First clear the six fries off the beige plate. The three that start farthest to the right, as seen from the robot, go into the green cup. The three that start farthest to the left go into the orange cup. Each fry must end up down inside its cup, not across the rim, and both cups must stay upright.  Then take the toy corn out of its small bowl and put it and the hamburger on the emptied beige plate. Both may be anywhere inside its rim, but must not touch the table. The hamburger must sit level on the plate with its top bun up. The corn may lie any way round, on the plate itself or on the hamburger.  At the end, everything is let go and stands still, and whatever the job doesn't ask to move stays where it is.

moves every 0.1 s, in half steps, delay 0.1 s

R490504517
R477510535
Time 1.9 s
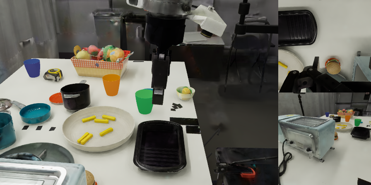C527 R511570376493600497488496401087e625461362

R448520577
R420528617501500498500
R399536649504500497460
R386544667504502495460
R378552670504500495460
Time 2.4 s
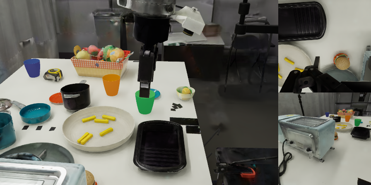C527 R503573391493600497486496401080e613460364

R374556668503500495460
R372564663503500495462
R373568661502502496472
R375580658502502496482
R376586656502502496492
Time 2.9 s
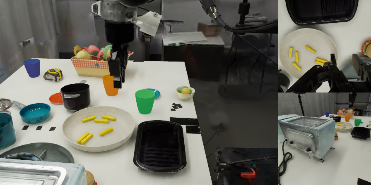C527 R485583420496600499484498401030e583465371

R379598653
R382606648
R388610639499500497500
R392612630
R406594606
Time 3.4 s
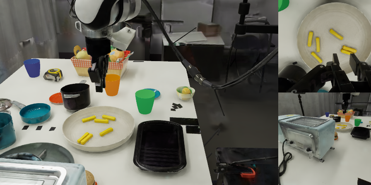C527 R468601447498600501482501402026e558483382

R419576588
R435552562496498500500
R446532545
R459512527
R470500512
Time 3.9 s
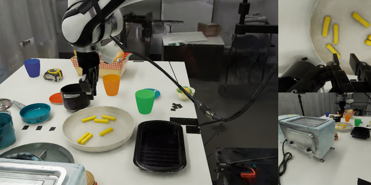C527 R458615461499600502482502402026e546501391

R480494506
R486492502
R489492499
R492494498
R494494499
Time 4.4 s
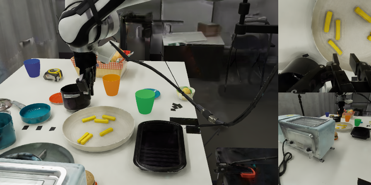C527 R456615462499600501482501402026e544504393

R496498500
hold
hold
hold
hold
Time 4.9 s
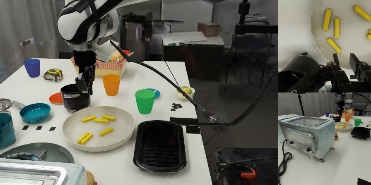C527 R455615462498600500483499402026e544505393

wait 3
R510512498
R519524498
R537552496
R552576493502498501500
R551584495
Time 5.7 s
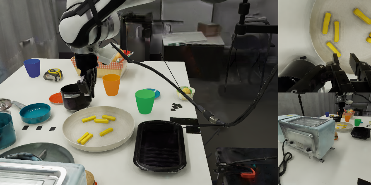C527 R457618461499600499483499401026e544505394

R543580494504496502500
R529566496
R515554496
R508548497
R503546499
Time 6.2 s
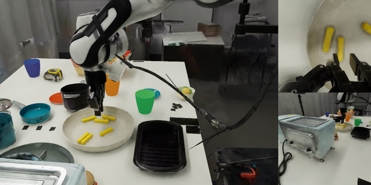C527 R464632461501600499484499401026e543508394

R503542499
R502538501
R502528501
R504522500
R502512501
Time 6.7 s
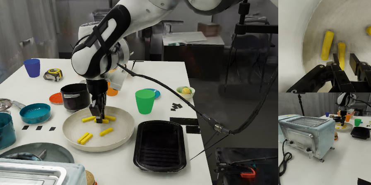C527 R465639460501600499484499401026e542511395

R502506501
hold
hold
hold
R500502500502500505473
R503502499501500503473
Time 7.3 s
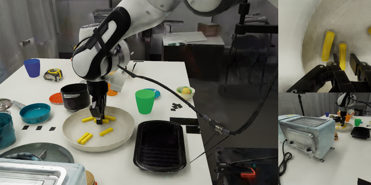C527 R464640460500600500485500401025e542511395

R504500497499500502476
R504498497500500500486
R504496497500500500491
R504496497500500500491
R504496497500500500491
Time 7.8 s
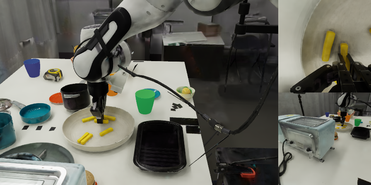C527 R464641460499600500484500401009e542511396

R504496497
hold
hold
hold
R497476501
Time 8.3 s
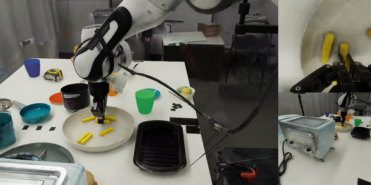C527 R465641460499600500484500401009e543510395

R497456501
R501408503
R506366501
R548350516
R589350531499498493491
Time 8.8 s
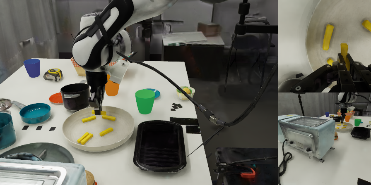C527 R463629461495600500484500401009e546504394

R639396552500498491491
R671440565500500491491
R682482568500500491491
R680504569500498491491
R645510559503498495491
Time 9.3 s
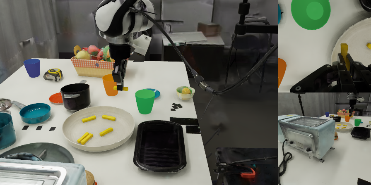C527 R486612472497600499484498401009e557489395

R612510548
R575504533
R552500525
R528496515
R514496513
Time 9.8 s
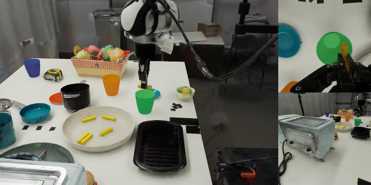C527 R505614479498600499484498401009e564485398

R506494512
R504496511
R503496512
R503496512
R504496511
R504498511
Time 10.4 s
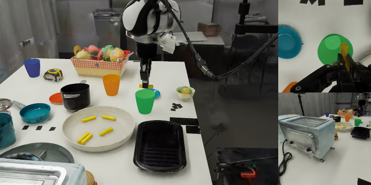C527 R506614480498600499484499401009e564484398

R501498507
R498500504
hold
R496500503
R496500503
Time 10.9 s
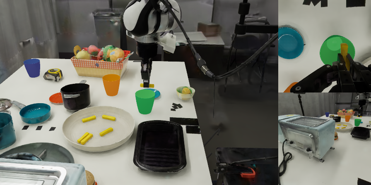C527 R507614481498600500485500401009e564484398

hold
hold
hold
hold
hold
R497516505
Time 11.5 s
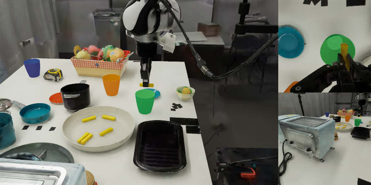C527 R506613481498600501485500401009e564484398

R494528513
R493542514
R490554517
R491560515
R491564514
R491560509
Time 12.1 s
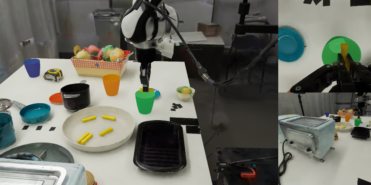C527 R506620482501600501485501401009e561488400

R491556505497502505491
R491544500497502507491
R492536498497502507491
R490522498497502507491
R489514499497502507491
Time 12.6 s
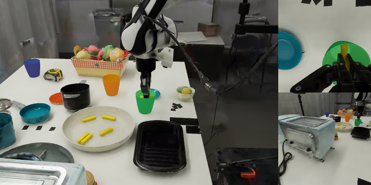C527 R507628483502600501485502401009e559493402

R489508499497502507491
R488506501497502507491
R489506499497502507491
R489506499497502507491
R491506500497502507491
R495504502
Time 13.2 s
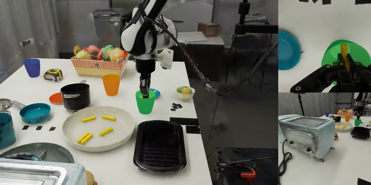C527 R506629482501600501484501401009e559493403

hold
hold
hold
hold
hold
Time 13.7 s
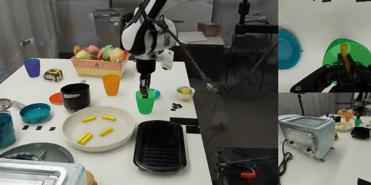C527 R506630483499600500484499401009e559494404

hold
hold
R501500498500500500517
R501500498500500500517
R501500498500500500517
R501500498500500500509
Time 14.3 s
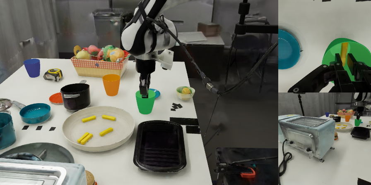C527 R505630483498600500484499401022e559493404

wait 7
R501482498
R501462498
R497418496501502498500
R494376493503504499500
R457376469504510495500
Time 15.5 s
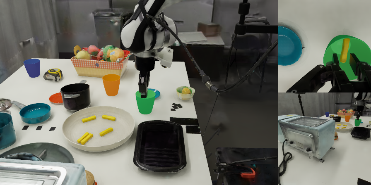C527 R504626484497600501484500401026e559492402

R423394444508516493500
R393446423511522490500
R376496415514524489500
R384538428515524487500
R396562449515524487500
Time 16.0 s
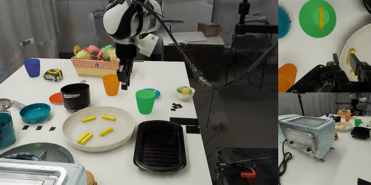C527 R485612471496600506475504403026e558487393

R420566478514520489500
R436562499514516489500
R456546513513512491500
R465530517512508493500
R480514519510506494500
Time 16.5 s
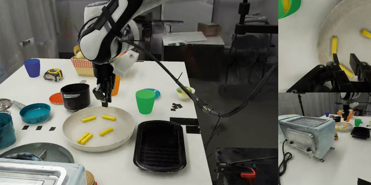C527 R470623462500600510467509406026e547496389

R491502520509504495500
R498496519507504494500
R502494519507504494500
R503496517507504494500
R504498515507504494500
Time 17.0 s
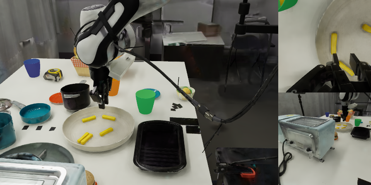C527 R468624463500599511466510407026e545499389

R504498511505502494500
R502500505
hold
hold
R504498497
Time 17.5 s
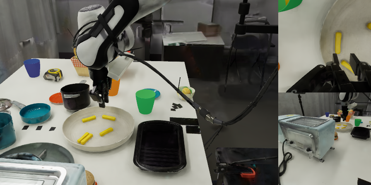C527 R468624465502599514465514407026e545500389

R503498499
hold
hold
hold
hold
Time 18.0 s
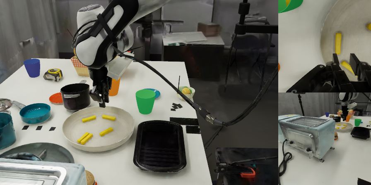C527 R468624465503599514465514407026e545500389

R504510500
R508520502
R509542504
R510558507
R506568510
R500570513501498507500
R494560513501498507500
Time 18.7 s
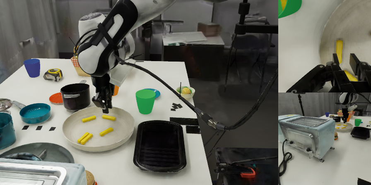C527 R471632465506599514465515407026e543503389

R490548511500500509500
R488532507498500508500
R488522503498500508500
R488512503498500510500
R486508502498500510500
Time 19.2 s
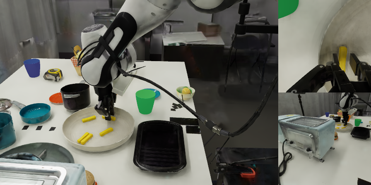C527 R473639466507599514466516407026e541508391

R486506502498500510500
R488506501498500508500
R487506500498500508500
R487506500498500508500
R491506500498500508500
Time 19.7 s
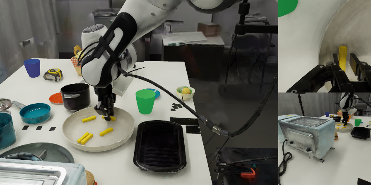C527 R472639466505599514466515407026e541508391

R496504500497500505500
hold
hold
hold
hold
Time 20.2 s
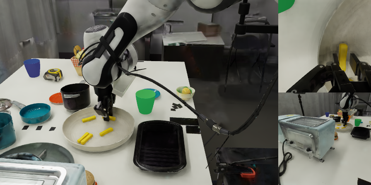C527 R471640466503599513465514407026e542508392

hold
hold
hold
R501498498500500500473
R501498498500500500473
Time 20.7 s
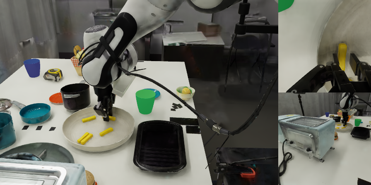C527 R471640466503599513465513407025e542508392

R501498498500500500476
R501498498500500500486
R501498498500500500491
R501498498500500500491
R501498498500500500491
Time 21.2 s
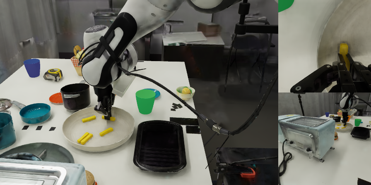C527 R471640466502599513465513407008e542507392

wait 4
R501478498
R501456498
R503406499
R507362499498500499491
R543340512492500498491
R577334523488500497491
R626376546484500497491
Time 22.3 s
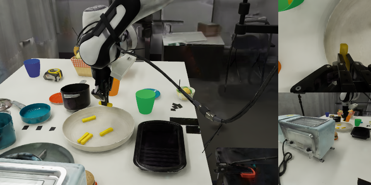C527 R470622468499599513465512407008e547499391

R661420563481500498491
R673470569483500499491
R668502566482500500491
R625530544485500499491
R583546526488500501491
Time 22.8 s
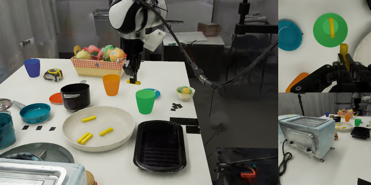C527 R497610481499600504465504406008e560486395

R538554509493500501491
R509558504
R496564505
R494568508
R497566512
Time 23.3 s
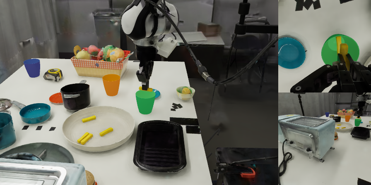C527 R506618482499600500465499406008e562487399

R498564514
R500552513
R501540512
R499526511
R497516512
